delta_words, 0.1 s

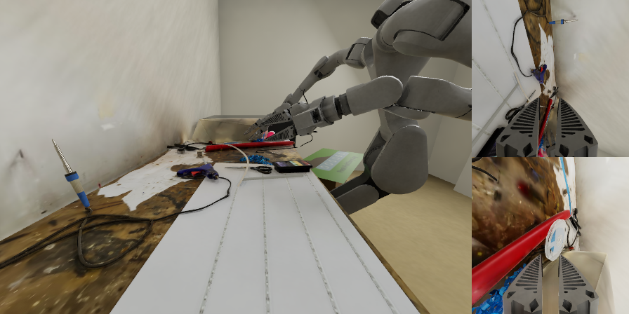R 82 246 1374, -79 61 7, -60 -79 14, 42. L 103 102 660, -72 37 59, -35 -93 15, 46. Camera 327, 0 28 96, 100 1 0

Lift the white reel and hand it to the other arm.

R left 5 down 7 away 2 tipaway 0 close 1 L right 0 close 1
